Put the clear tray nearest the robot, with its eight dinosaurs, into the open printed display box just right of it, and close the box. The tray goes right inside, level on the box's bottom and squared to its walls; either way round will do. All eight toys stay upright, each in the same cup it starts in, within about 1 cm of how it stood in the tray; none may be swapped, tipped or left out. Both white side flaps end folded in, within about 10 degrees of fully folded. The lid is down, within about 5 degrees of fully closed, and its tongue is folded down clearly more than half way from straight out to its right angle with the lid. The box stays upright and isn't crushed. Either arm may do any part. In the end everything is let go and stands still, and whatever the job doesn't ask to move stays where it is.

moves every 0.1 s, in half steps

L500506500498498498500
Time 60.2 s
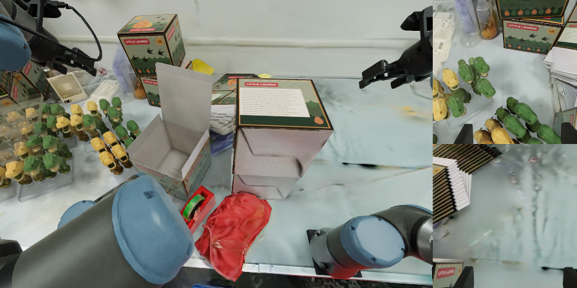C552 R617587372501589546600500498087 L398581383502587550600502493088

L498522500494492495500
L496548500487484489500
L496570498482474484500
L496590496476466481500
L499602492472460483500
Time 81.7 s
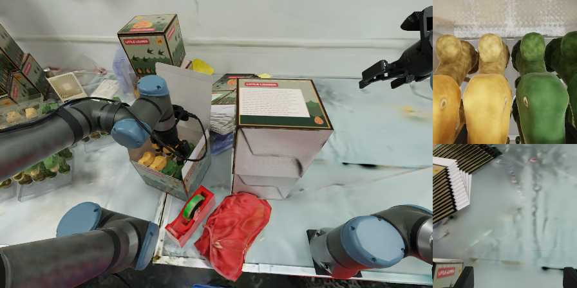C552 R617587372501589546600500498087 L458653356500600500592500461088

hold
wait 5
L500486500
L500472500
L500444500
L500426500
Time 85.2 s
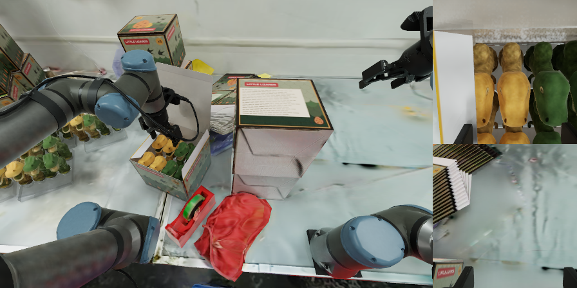C552 R617587372501589546600500498087 L453638360500600501592500460088

L536488484
L553468476
L570450470
L570450470
L566452471
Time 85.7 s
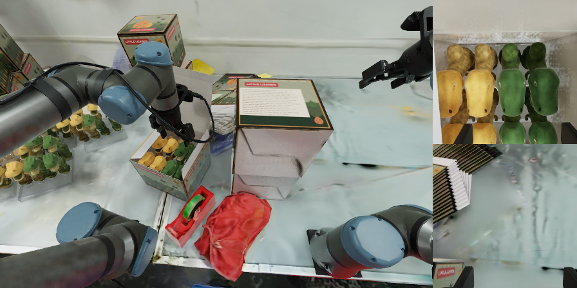C552 R617587372501589546600500498087 L466630354500600500592500460088

L563456473
L547482479
L534504484
L523520489
L517516492
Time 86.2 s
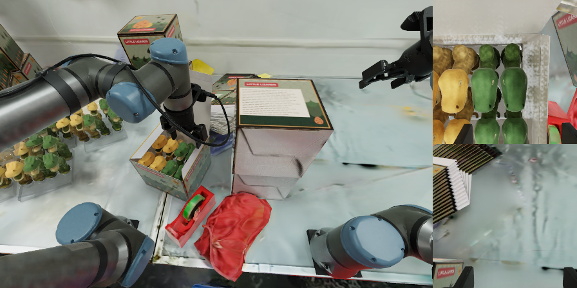C552 R617587372501589546600500498087 L475628350500600501592500460088

L504522496
L496528502
L492534501
L494526501
L487522505
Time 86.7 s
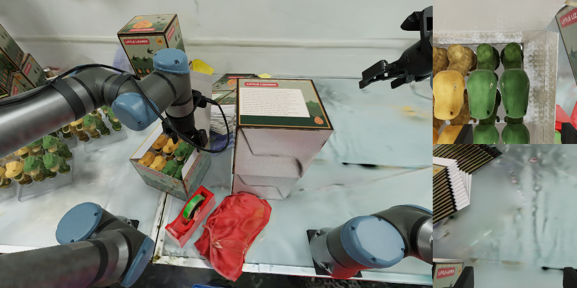C552 R617587372501589546600500498087 L475633351500600501592500460088

L479518508
L473520511
L473518509
L475518511
L481512506
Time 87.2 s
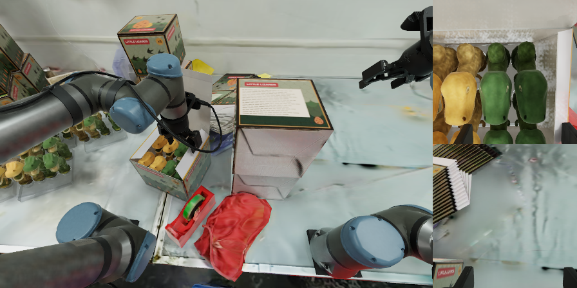C552 R617587372501589546600500498087 L469637353500600500592500460088

L481508508
L477506507
L468508513
L469508511
L475506509
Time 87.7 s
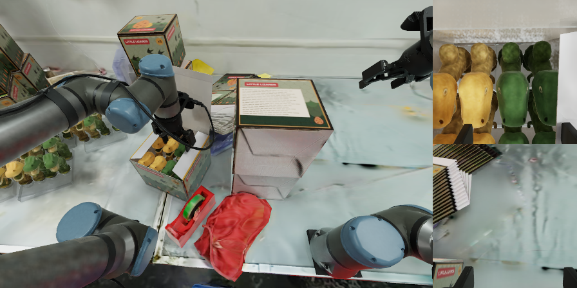C552 R617587372501589546600500498087 L464639355500600500592500460088

L476468513
L473432521
L482394532
L492386535
L509382545
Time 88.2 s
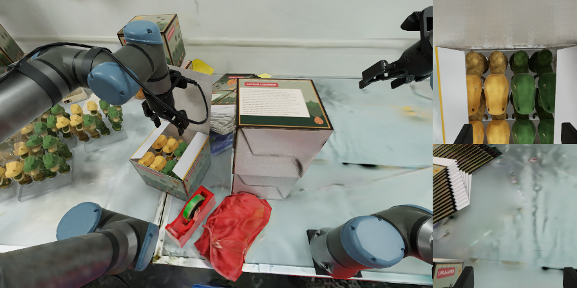C552 R617587372501589546600500498087 L460620361500600500592500460088

L517386550
L526390559
L527392561
L529398568
L530402572
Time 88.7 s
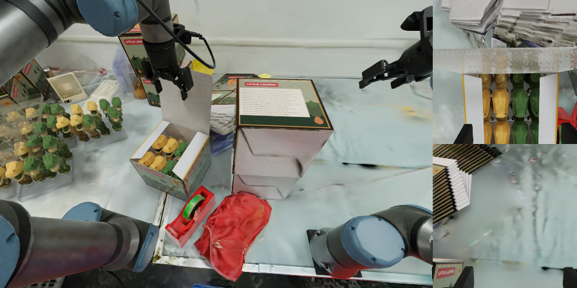C552 R617587372501589546600500498087 L466594376500600501592500460088

L533408578
L535410580
L522446551
L510478521
hold
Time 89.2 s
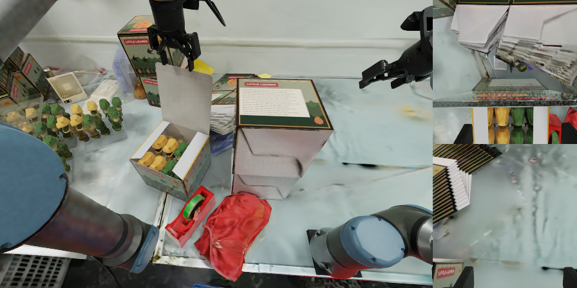C552 R617587372501589546600500498087 L471581388500600500592500460088

hold
hold
L503500510
L508500521
L508500519
L508504517
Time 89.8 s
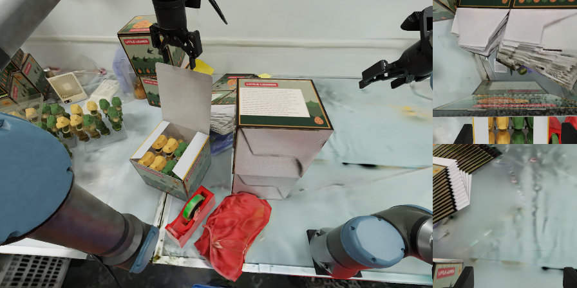C552 R617587372501589546600500498087 L472581390500600500592500460088

L508506517
L506514515
L503518506
L500520500
L500516498
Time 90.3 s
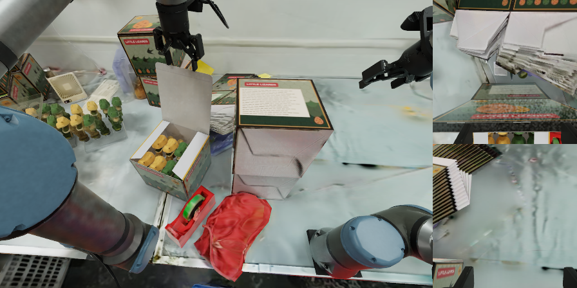C552 R617587372501589546600500498087 L473584392500600500592500460088

L498514496
L498516496
L496514496
L498514496
L496510496
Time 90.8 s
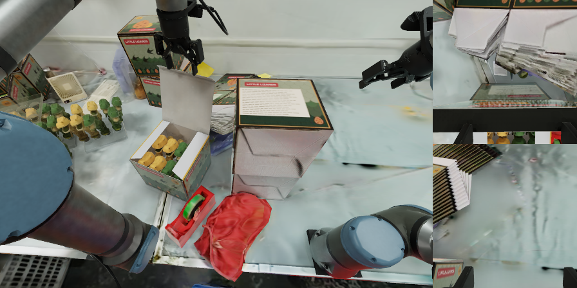C552 R617587372501589546600500498087 L473587392500600500592500460088

L498510496
L498508496
L498508496
L498508496
L498504498
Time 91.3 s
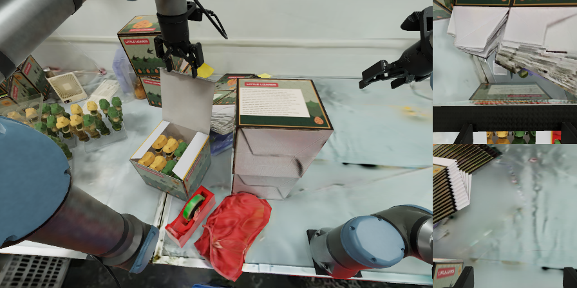C552 R617587372501589546600500498087 L473589391500600500592500460088

hold
L501490506
L505480513
L505482511
L502494504
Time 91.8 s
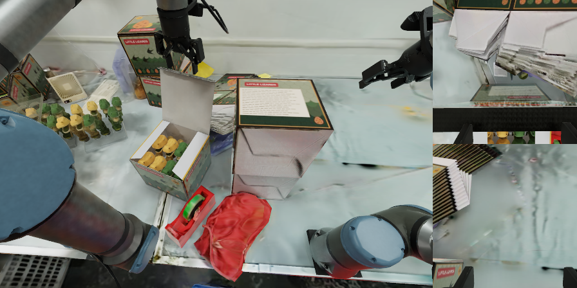C552 R617587372501589546600500498087 L473587393500600500592500460088

hold
hold
L505502511
L510504521
L513504530
L513504530
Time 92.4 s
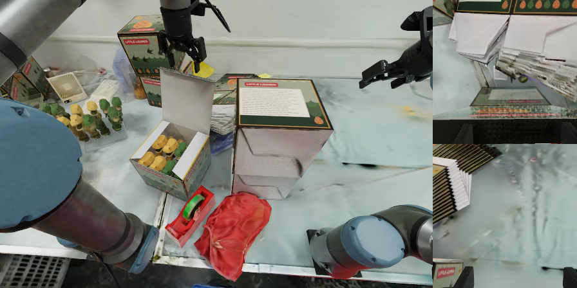C552 R617587372501589546600500498087 L475587396500600500592500460088

L510504521
L510510519
L510514519
L510516521
L506520517
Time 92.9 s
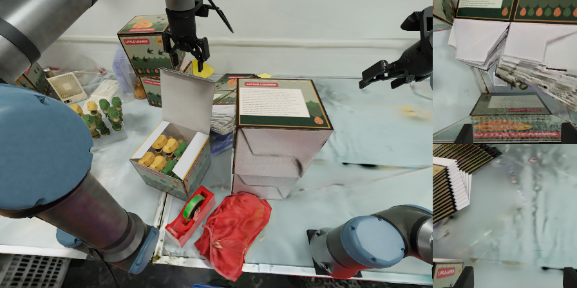C552 R617587372501589546600500498087 L477590401500600500592500460088

L505526511
L502522504
L497518492
L492516483
L492514483
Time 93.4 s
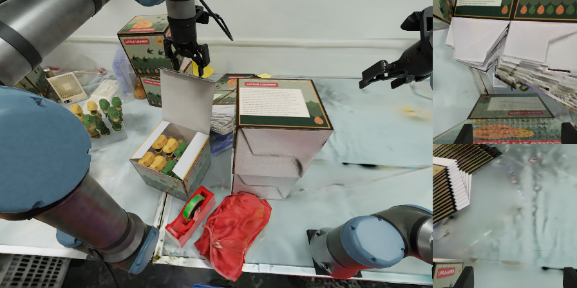C552 R617587372501589546600500498087 L476594400500600500592500460088

L490506481
L489502477
L485500468
L485500470
L485500470
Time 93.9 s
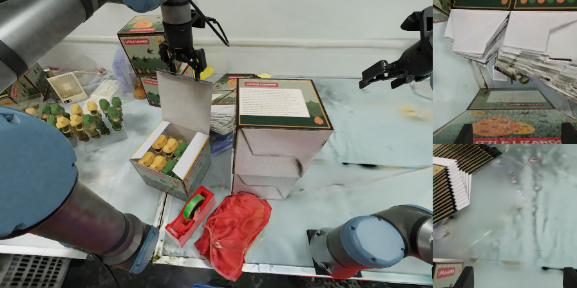C552 R617587372501589546600500498087 L474595395500600500592500460088

L489500477
L489500475
L489498475
L485498468
L485498470
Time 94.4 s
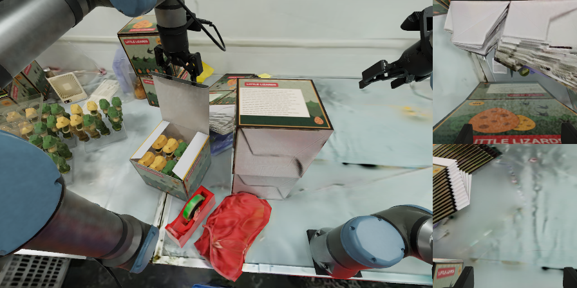C552 R617587372501589546600500498087 L472595389500600500592500460088

L485500468
L485500470
L490500479
L490502479
L489504477
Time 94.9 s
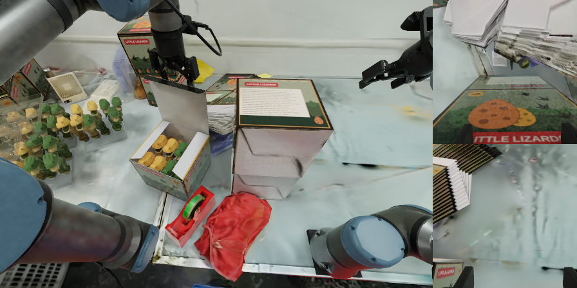C552 R617587372501589546600500498087 L469594383500600500592500460088

L485504468
L485504470
L485504470
L485504470
L489502475
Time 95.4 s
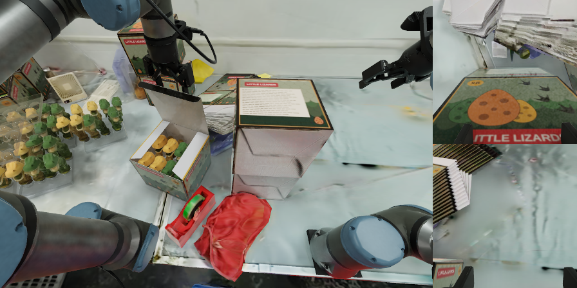C552 R617587372501589546600500498087 L466595376500600500592500460088

L489506475
L487510474
L485512470
L487512472
L487512472
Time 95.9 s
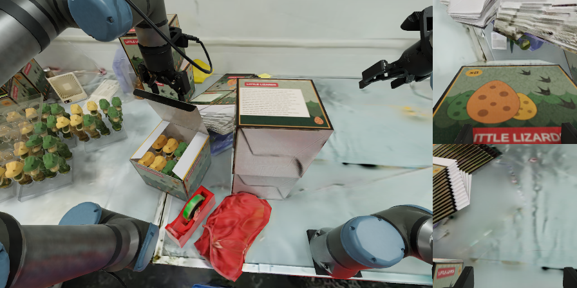C552 R617587372501589546600500498087 L463597369500600500592500460088

L489510477
L490514479
L492520481
L490524481
L490524481
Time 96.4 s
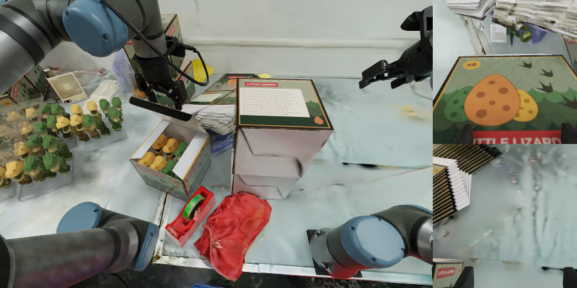C552 R617587372501589546600500498087 L461601365500600500592500460088

L490524481
L492522483
L492522483
L492524485
L492528483
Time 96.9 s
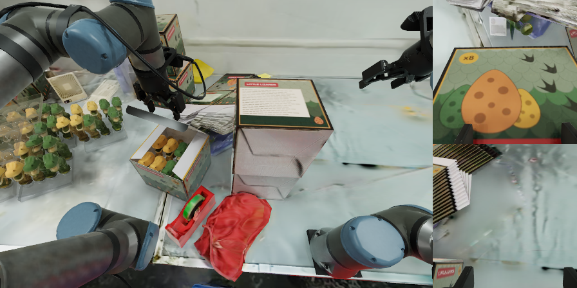C552 R617587372501589546600500498087 L460606361500600500592500460088

L492528485
L492528483
L492526483
L493520487
L493520489
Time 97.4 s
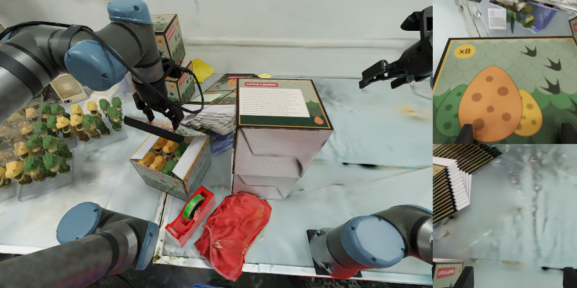C552 R617587372501589546600500498087 L458612357500600500592500460088

L493524487
L492528483
L492528485
L492528485
L492528485
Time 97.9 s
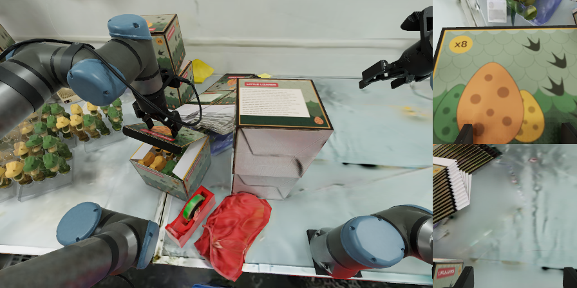C552 R617587372501589546600500498087 L457618354500600500592500460088

L495520489
L495520489
L495522487
L492528483
L492528485
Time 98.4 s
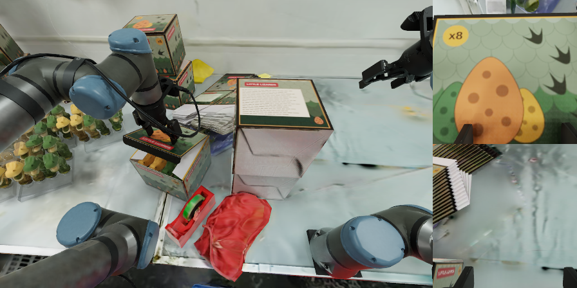C552 R617587372501589546600500498087 L455624351500600500592500460088

L492530485
L492530485
L493524487
L493524489
L495526489
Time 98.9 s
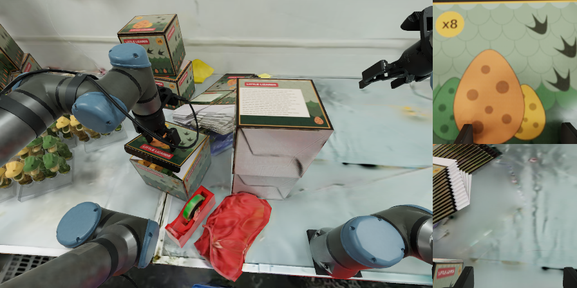C552 R617587372501589546600500498087 L454629348500600500592500460088

L493530487
L493530487
L493530487
L493528489
L495530489
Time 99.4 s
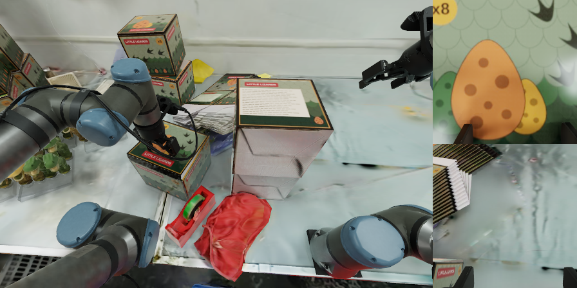C552 R617587372501589546600500498087 L453636345500600500592500460088

L495530489
L495528489
L497516494
L498506498
hold
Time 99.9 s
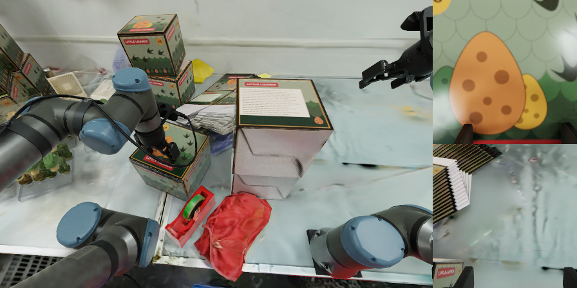C552 R617587372501589546600500498087 L452640344500600500592500460088

L498500500
L500486502
L500472502
L503438508
L503420510
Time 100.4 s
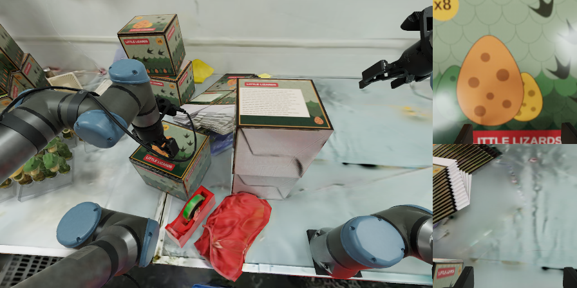C552 R617587372501589546600500498087 L452633345500600500592500460088

L506398515
L506396515
L508402517
L506414515
L505438511
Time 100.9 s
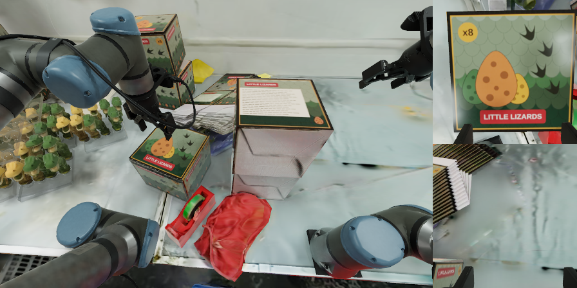C552 R617587372501589546600500498087 L454611348500600500592500460088

L503454506
L502478504
L502490502
hold
hold
